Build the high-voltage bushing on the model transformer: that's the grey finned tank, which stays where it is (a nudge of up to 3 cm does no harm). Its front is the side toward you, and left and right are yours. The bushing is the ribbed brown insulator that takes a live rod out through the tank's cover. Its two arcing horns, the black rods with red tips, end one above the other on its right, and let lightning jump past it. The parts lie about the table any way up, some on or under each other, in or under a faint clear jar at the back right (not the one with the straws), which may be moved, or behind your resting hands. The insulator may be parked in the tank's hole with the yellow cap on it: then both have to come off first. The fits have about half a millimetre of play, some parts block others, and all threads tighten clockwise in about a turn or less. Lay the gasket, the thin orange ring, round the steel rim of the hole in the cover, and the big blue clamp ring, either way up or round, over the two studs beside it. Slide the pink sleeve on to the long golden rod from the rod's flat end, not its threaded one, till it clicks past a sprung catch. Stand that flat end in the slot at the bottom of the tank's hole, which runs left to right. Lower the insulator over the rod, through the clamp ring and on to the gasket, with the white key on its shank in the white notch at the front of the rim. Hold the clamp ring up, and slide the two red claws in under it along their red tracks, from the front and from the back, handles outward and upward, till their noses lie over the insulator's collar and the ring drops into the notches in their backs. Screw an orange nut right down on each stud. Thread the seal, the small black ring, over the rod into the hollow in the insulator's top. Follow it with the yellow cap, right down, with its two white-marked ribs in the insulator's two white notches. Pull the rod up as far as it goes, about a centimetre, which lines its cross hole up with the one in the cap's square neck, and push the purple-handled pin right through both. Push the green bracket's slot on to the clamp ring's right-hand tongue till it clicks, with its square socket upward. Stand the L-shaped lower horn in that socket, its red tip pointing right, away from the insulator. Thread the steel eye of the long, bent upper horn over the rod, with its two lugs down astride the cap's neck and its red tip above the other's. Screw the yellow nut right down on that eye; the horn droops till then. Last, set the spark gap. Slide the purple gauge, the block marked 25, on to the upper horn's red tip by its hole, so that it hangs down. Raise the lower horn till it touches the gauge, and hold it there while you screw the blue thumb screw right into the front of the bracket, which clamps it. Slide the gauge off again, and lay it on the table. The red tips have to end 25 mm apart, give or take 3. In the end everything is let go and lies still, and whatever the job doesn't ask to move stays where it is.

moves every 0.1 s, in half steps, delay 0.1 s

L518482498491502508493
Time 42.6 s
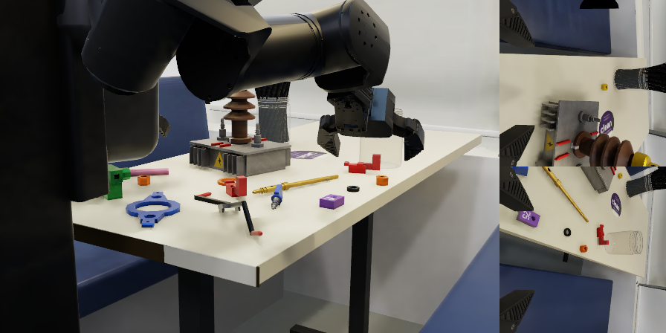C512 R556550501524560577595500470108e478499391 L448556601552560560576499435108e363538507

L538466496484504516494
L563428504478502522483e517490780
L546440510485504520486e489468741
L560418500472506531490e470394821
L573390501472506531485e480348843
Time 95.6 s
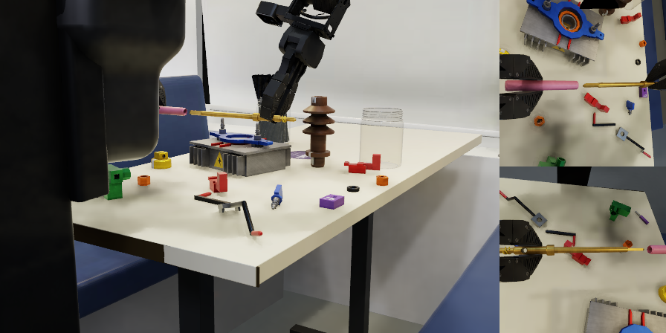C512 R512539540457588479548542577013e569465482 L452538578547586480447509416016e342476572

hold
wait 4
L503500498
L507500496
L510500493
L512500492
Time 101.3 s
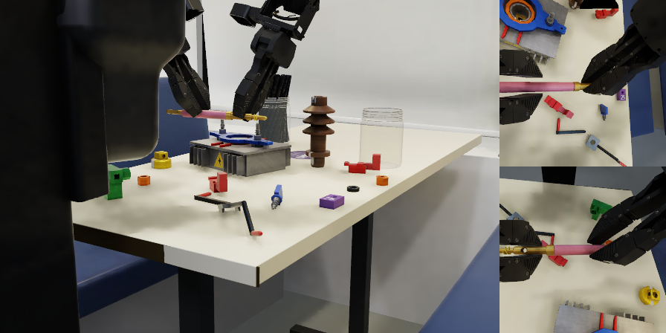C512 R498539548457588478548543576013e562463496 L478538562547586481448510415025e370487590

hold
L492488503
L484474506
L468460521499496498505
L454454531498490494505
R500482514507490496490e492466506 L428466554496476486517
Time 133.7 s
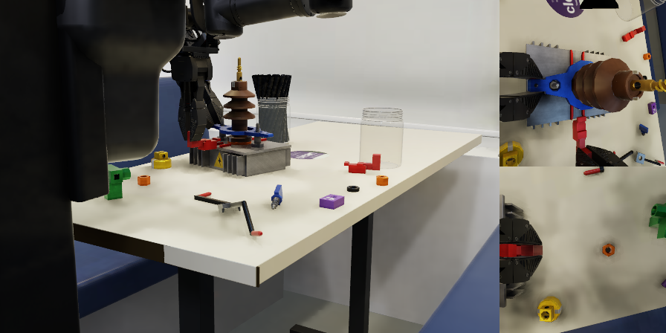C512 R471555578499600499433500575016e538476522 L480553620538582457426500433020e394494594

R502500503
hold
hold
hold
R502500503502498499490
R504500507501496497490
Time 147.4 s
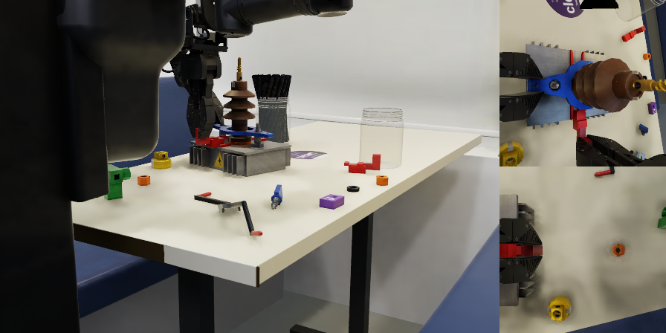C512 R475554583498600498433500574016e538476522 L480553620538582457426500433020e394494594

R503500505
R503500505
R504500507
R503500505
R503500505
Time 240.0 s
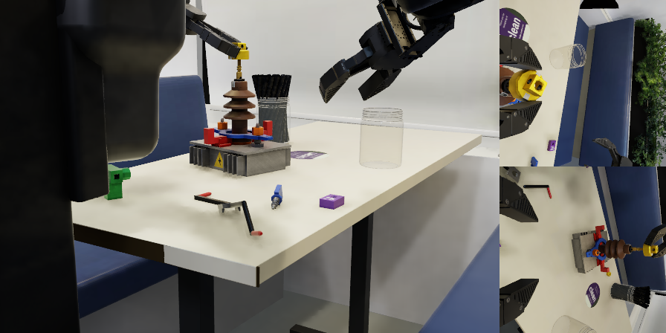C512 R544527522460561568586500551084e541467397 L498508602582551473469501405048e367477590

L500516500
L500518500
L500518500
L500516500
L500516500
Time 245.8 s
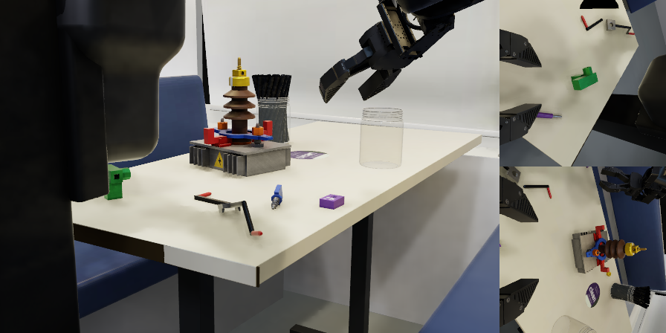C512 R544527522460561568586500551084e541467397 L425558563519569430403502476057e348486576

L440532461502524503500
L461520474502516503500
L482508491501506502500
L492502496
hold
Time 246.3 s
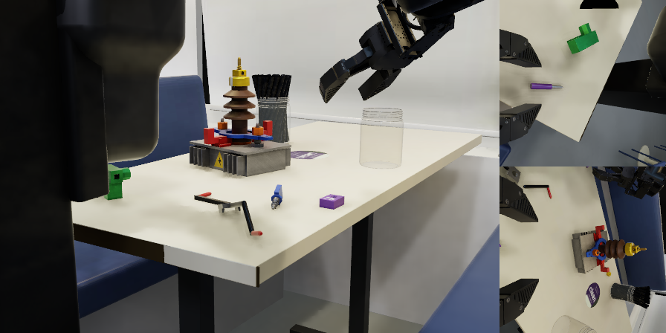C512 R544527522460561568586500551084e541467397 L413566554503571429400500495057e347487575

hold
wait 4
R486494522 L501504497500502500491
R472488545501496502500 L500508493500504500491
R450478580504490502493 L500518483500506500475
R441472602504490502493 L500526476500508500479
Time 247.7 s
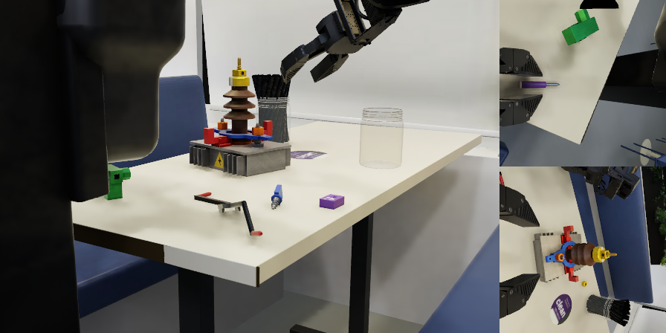C512 R525519556451557567581501558070e565470427 L412572548500571429400500500027e348489576

R435470611505490504493 L500500500500500500473
R435470611504492502490 L500486500500500500481
R435470611506492501493e511532635 L501474502500500500491
R437470607507490503490e499540628 L525456527502494499491
R441474602504492507493 L547444548502488496491
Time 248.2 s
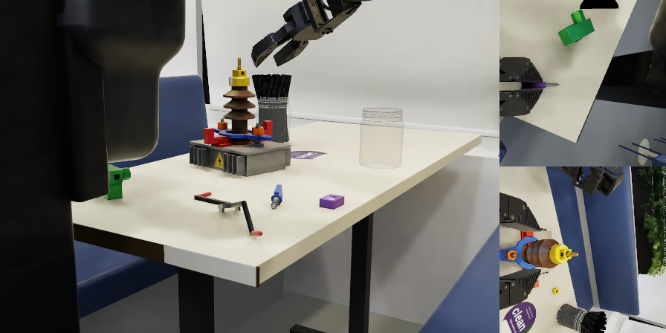C512 R509512584445553565576500564057e572473459 L413569548500570429400499499010e348488575

R458484574502494503494 L565440572506482494491
R472486548 L573444583506478494491
R491492523 L581444588506478494491
R497496507 L580444586506478494491
L580442586506478494491
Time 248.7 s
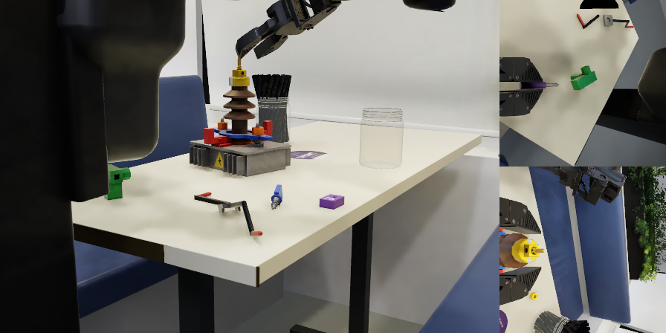C512 R501509597442551564574500567050e570476476 L429555565516571431402504481010e351486579

L577442586504478495491
L579442585503476493491
L580442586504476492491e537510523
L580442586506476494491e542512523
L582440582503478493491
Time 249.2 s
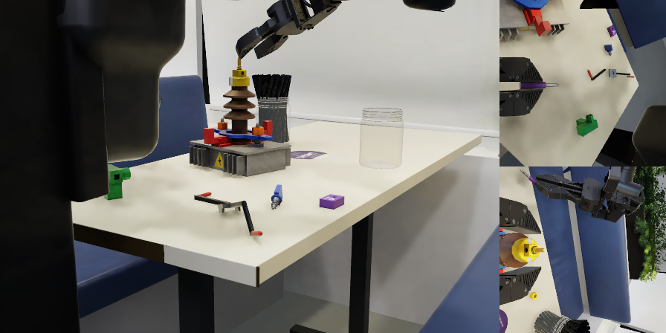C512 R501509597442551564574500567050e570476476 L449541587533572439408509461010e359487584

L579440582503478493491
L580438583503476493491
L579438585503476493491
L580438583503478493491
L582436582503476493491
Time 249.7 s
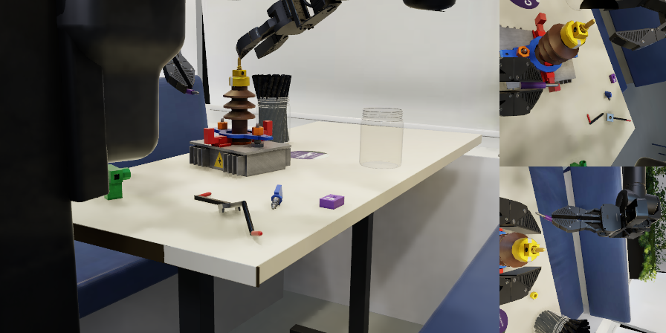C512 R501508597442551564574500567050e570476476 L468527607548571448419514443010e372487591

L582438582506476494491
L562460538504486495491
L545480492
L521494481
L509494489
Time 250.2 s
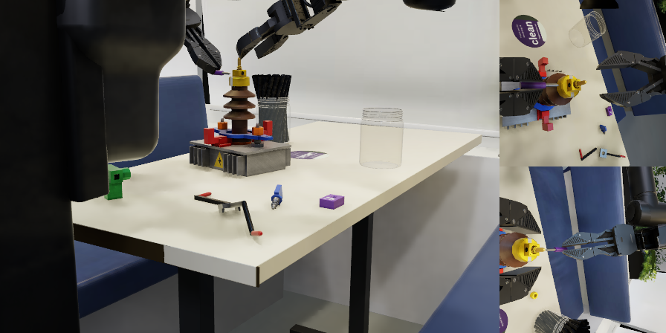C512 R501508597442551564574500567050e570476476 L483518617557570456427517434010e382484594

L503496498
L502496499
L502496499
L502496499
L502496499
L503496498
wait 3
R496504505501500502491
R493506507501500502491
R484516516500500500476
R480522523497500499480
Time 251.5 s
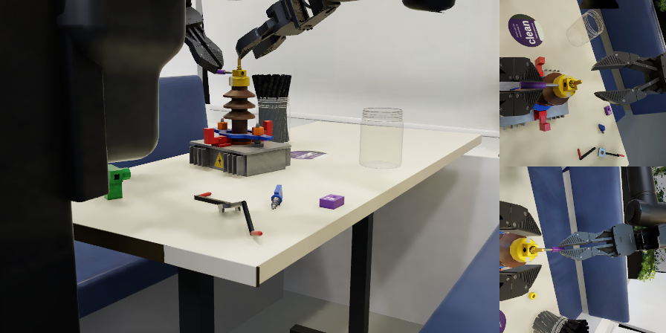C512 R500509598442550564574500567042e570476477 L484518616557570456427518434010e382484594

R475524524498498501483
R478522522500500500491
R489516512
R495508503
R501504502498500501477
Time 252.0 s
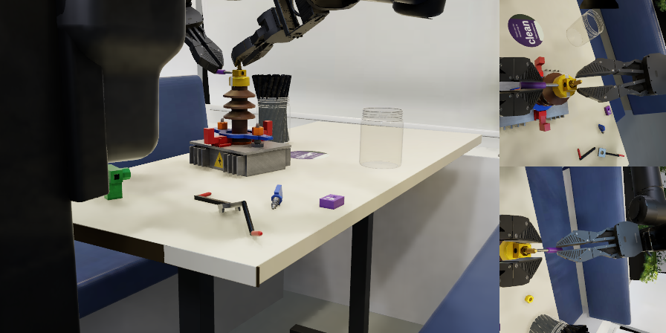C512 R496513602442550564574500567022e568478482 L484518616557570456427518434010e382484594

R498502501498500501478
R498502501500500500485
R498502501500500500490
R498502501500498500490
R498502501500498500490
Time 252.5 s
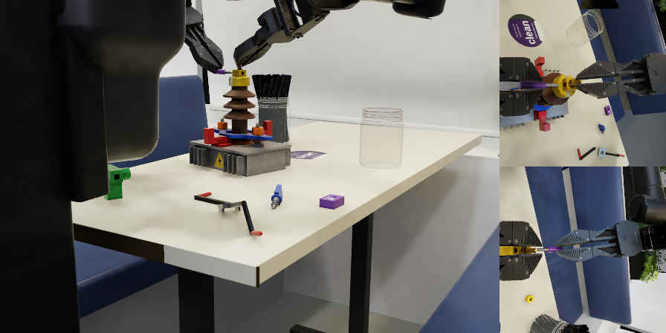C512 R496513603442550564574500567010e568478482 L484518616557570456427518434010e382484594

R500504500
R500504500
R499498503
R501494502500500500491
R501490502500502500491
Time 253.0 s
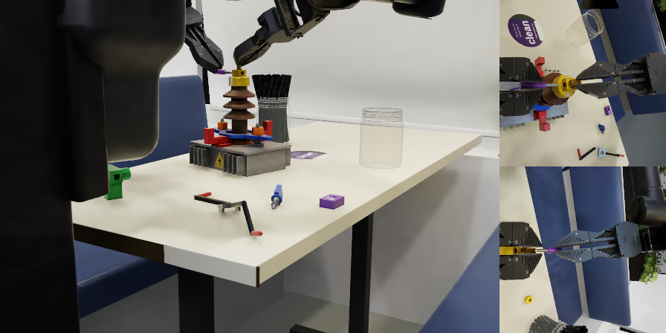C512 R496512603441550564574500568009e568478482 L484518616557570456427518434010e382484594

R501486502500500500491
R499482503
R499480503
R501486504
R501490504
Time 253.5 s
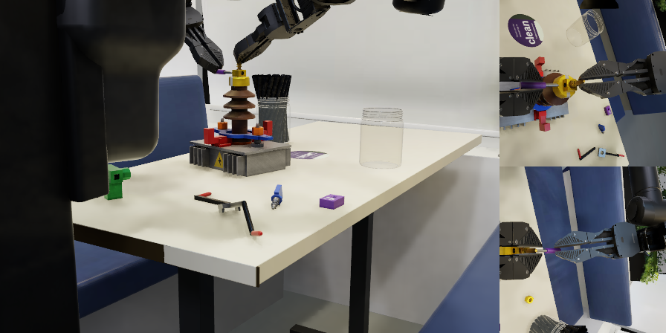C512 R496511602442551563574501568009e568477482 L484518616557570456427518434010e382484594

R501492504
R501492504
R501494504
R499494503
R499494503
R499496503
R499496503
R499496503
R499496503
R499496503
R499496503
R499496503
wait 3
L503500498
L506502494
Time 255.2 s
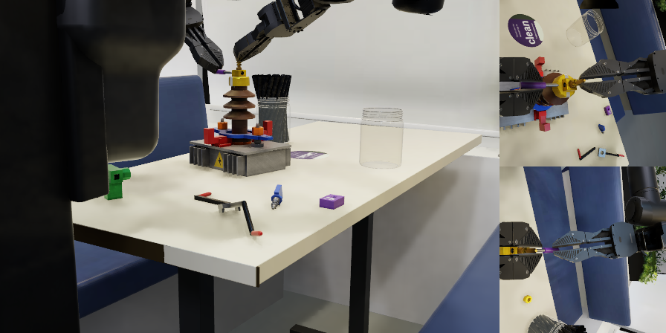C512 R496510603441551563574501568009e568477483 L484518616557570456427518434010e382484594

L509502492
L508502490
L508502490
L508502490
L508502490
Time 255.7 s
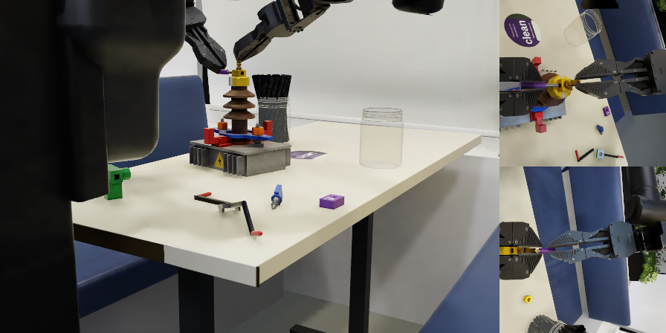C512 R496510603441551563574501568009e568477483 L486517614557570456427518434010e383484594

L508502490
L506502491
L508502490
L508502490
L508502490
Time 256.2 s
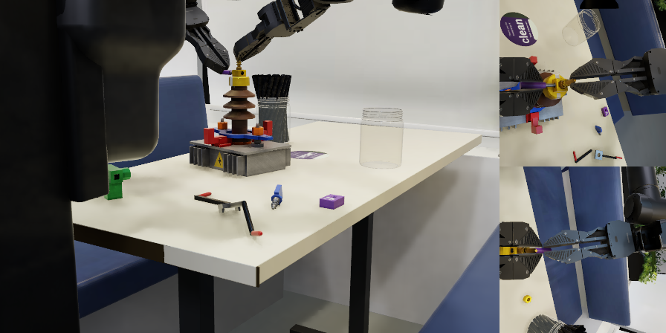C512 R496510603441550563574501568009e568477483 L488518612557570456427518434010e383484594

L509500489
L511500488
L508500490
L508502490
L508502490
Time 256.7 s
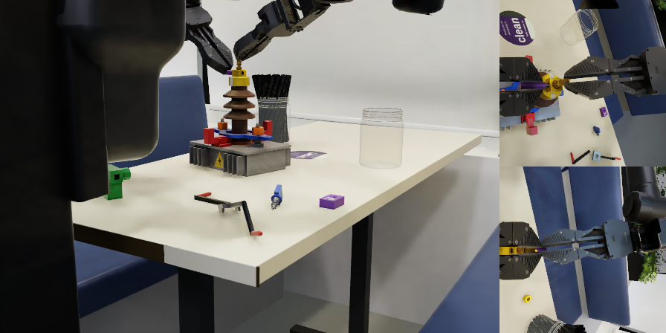C512 R496509603441550563574501568009e568477483 L490518610557570456427518434010e383484594

L508500490
L507500493
L504502495
L502502496
L502502496
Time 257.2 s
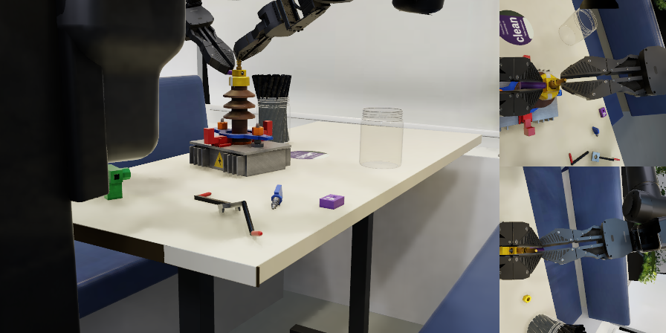C512 R496509603441550563574501568009e568477483 L491518609557570456427518434010e384484594

L502502496
L502502496
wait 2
L502500496498500501514
L502500496498500501511
L502500496500500500509
hold
L498502504
L496502505
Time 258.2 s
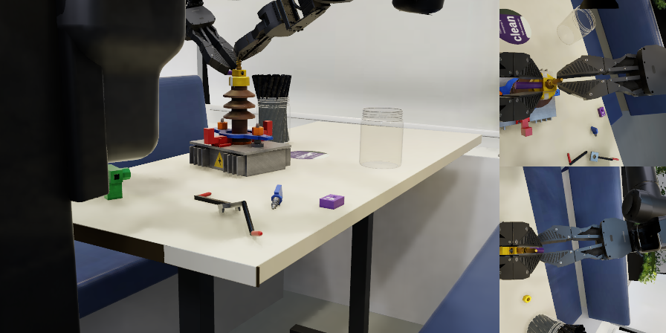C512 R496509603441550563574501568009e568477483 L492518607557569456427517434020e384484595

L496502505
L488492511
L480482516
L460470508493502500500
L443462495484506498500
R502502499500500500515 L430486460479508497508
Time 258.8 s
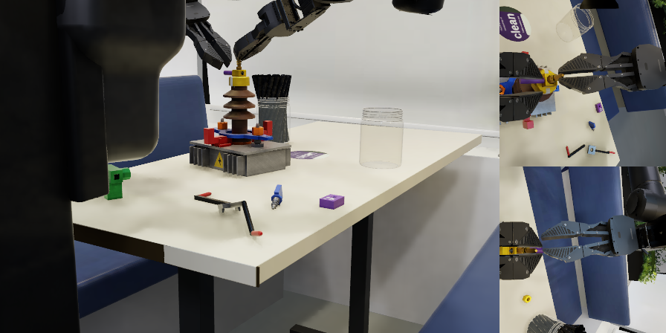C512 R496509603441550563574501568009e568477483 L486513607556568452426515435020e381484594

R502502499500500500515 L426512427474510498508
R508494490500500500513 L426546412481510501511
R516494477497500499506 L431562416488506501507
R530488458 L431568416491504501509
R540486444496502501500 L430570414494504502506
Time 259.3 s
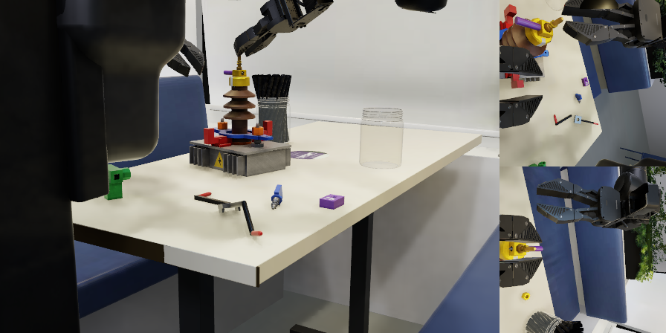C512 R498506601442549564574500567022e569476479 L470519590554558439422507438032e364486587

R552504424494504499510 L431570416494504502508
R556522407495506496510 L431570416494502502506
R557538394492508496516 L430570414494502502509
R554544391492506498511e498506379 L430568414492504503506
R556544390492506498516e488500375 L430568414492504503509
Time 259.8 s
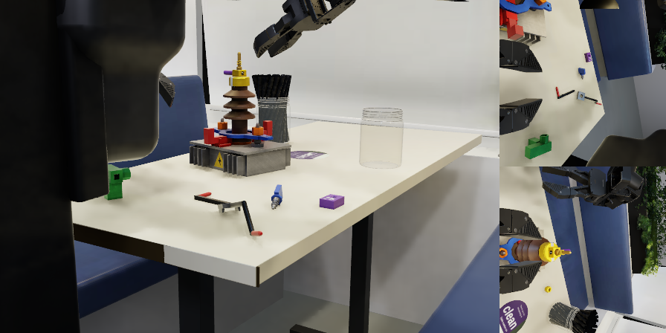C512 R511508581446552566577499564035e572473456 L454536569553555435420505440042e348484576

R557546392492508498511 L430568414494502502506
R556544390491508497516 L430568414494502502509
R556546390491508497512 L430568414492502503506
R556546390492510498517 L434564419492502503508
R557546387490510499512 L437558424492502503506
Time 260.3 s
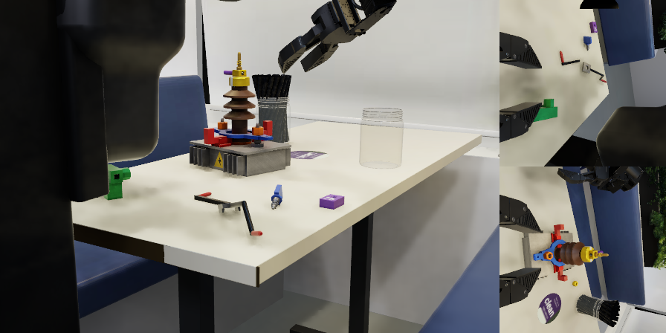C512 R526515556452556568581499559056e565468426 L438552549551552432419502441053e340481569

R557546387490508499516 L454542446494502502505
R556544390492510498511e428434421 L467528465
R552544395490510499515e432434438 L484514487
R549546397488508501510 L491506497
R537534427493506500509 L496504501
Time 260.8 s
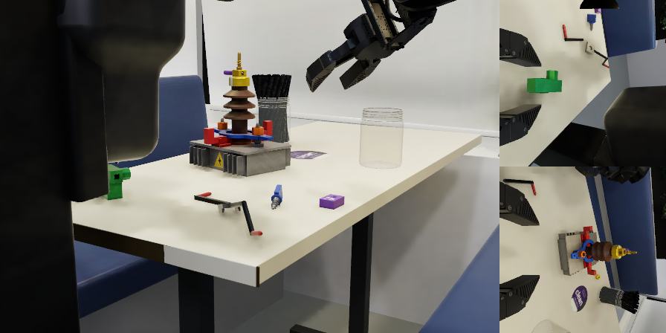C512 R540523531457559568584499554077e549456406 L431559538550550429418500442059e338480566

R527526451494506502505 L496504501
R509514474495504503500 L496502501
R504510485 L496502501
R499508491 L494502502
R498508494 L494502502
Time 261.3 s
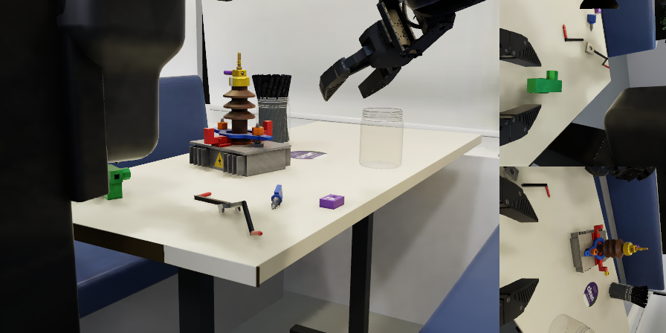C512 R544526523460561568586499551083e544453402 L431559539550550430418500442059e338480566

R498508494 L494502502
R498508494 L496502501
R498508494 L496502501
R498506494 L496502501
R497504495 L496502501
R498502497 L496502501
R498502497 L496502501
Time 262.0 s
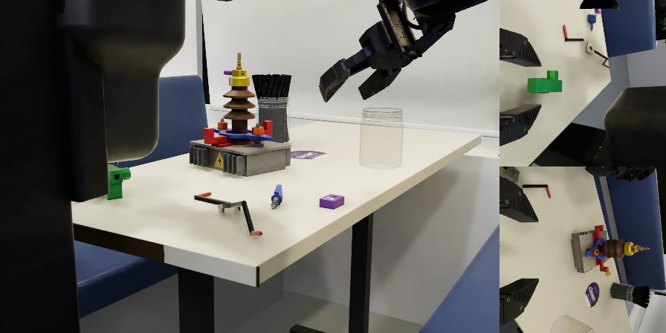C512 R544527523460561568586500551083e544452402 L430559539550550430419500442059e338480566

R498502497 L497502499
R498502497
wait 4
L501504497500502500495
L504508495498502501495
L513516484498504501482
L519522475499508503485
L520520472498506501488
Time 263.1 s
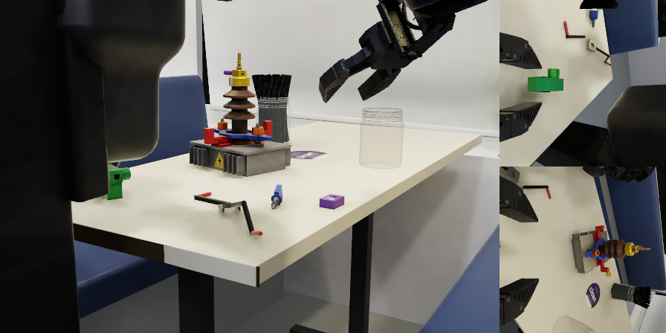C512 R544527522459561568586501551083e543452401 L431562537548551428417499444048e339482567

L518512476499502498495
L508506487
L504500492
L503500498500500500471
L503500498500500500471
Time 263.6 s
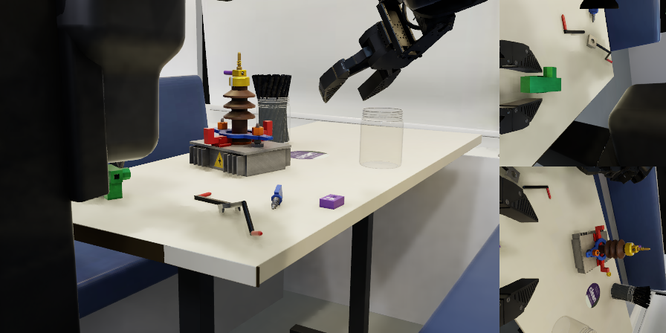C512 R544527522459561568586501551083e543452401 L434565533546551427416499445037e341485569

L503500498500500500478
L502498499499500498488
L502498499499500498489
L502500499500500500489
L503488498
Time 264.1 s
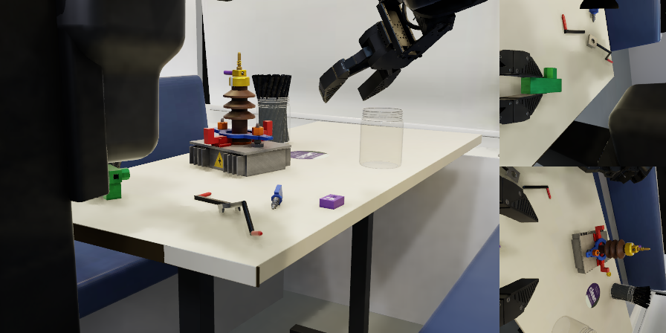C512 R544527522459561568586501551083e543452401 L434565533547551427416499445024e341485569

L504476499
L530466516501508497490
L556466533501514497490
L584478550501520494490
L596490561502522496490
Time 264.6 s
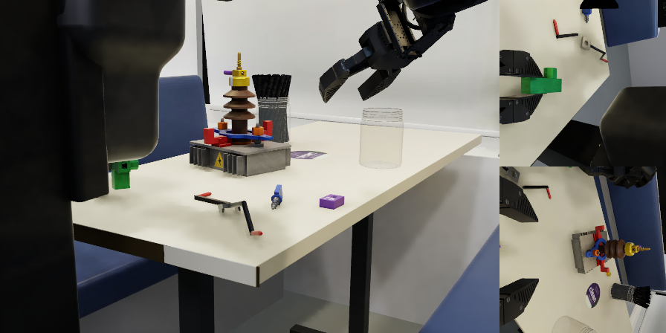C512 R544527522459561568586501551083e543452401 L440560536541550424412497452024e346488572

L606494564502524496490
L604494565502524496490
L604494565501522497490e627568538
L604494565501522497490e636560527
L578514549499514496490
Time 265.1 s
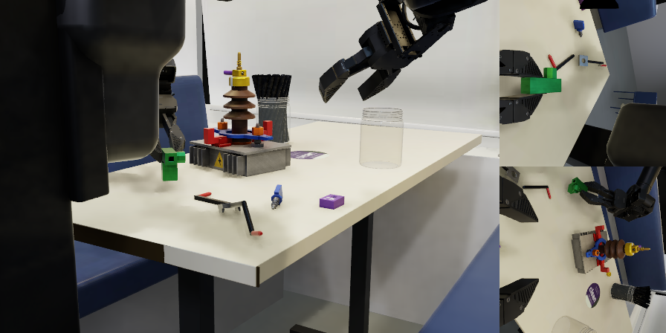C512 R544527522459561568586501551083e543452401 L463559551522550417404498473024e372505584

L547536531501508497490
L518528517
L508508502
hold
hold
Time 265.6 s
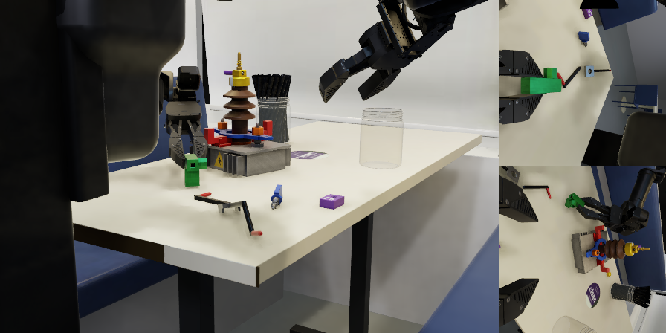C512 R544527522459561568586501551083e543452401 L472564556518550415402500478024e387511586

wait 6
L502502499
L502506499
L501508502
L498512501
L497508499
L499504498
hold
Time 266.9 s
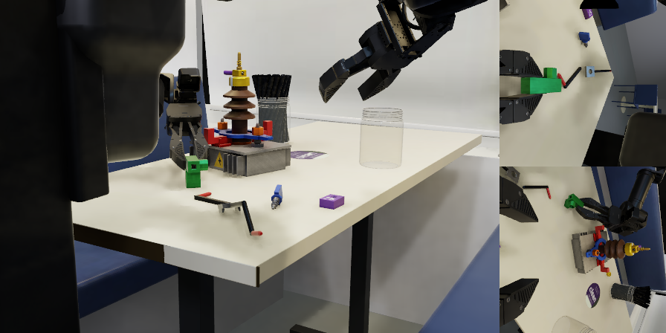C512 R544527522459561568586501551083e544452402 L472565556519550415402500478024e387512585

hold
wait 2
R489506505503488493500 L500502500500500500515
R478510510505478487500 L500502500500500500515
R460516520509464477500 L496494512500498500512
R449520525512454471500 L493488526500498500505
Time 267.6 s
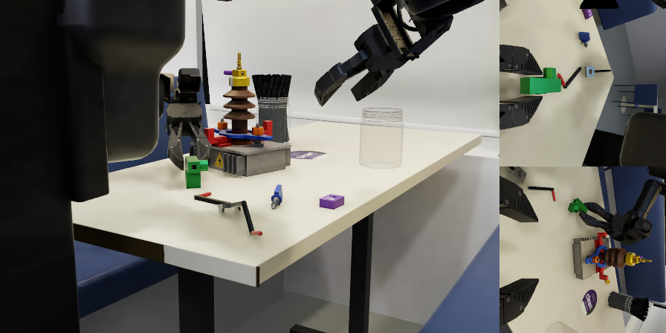C512 R541529523457563564580493560083e546454403 L472565556519550415402500479034e387511585

R442522529513448469500 L484472547504494502500
R444522528515448468500 L480458559509490503500
R445520530515448468500 L467438573521474510500
R444520528513448469500 L458424577532460515500
R444520531513448469495 L474436597533462514506
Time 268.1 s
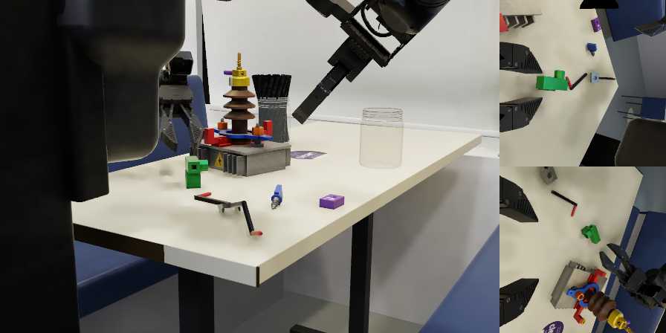C512 R527535529449570550539467586083e557462414 L467555569527559423407496465037e379503588

R444520531513448469495 L500454608527472511506
R442518532515448468495 L524480619520476508507
R442518532515448468500 L533492625517480508500
R441516530516446470500 L538498621514482507505
R439516531516446470500 L538496624513480505500
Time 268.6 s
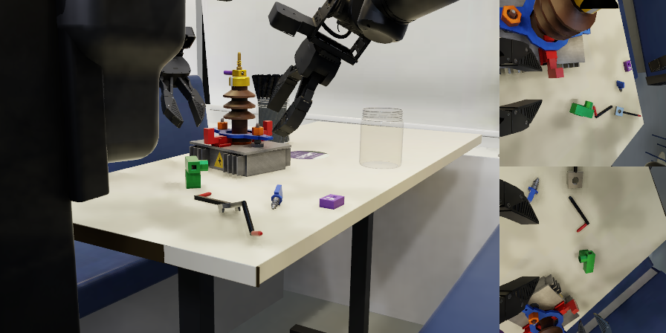C512 R513541535452581534485454587078e567473430 L469548596535575444417497444045e376493590

R443518534515448468500 L535496621513480505500
R442516532513448469500 L533496613513482505500
R442516532513448469495e502570603 L523496581509488503500
R440518533515448468495e492572607 L514496553507492503500
R436518534515448473495 L505498525
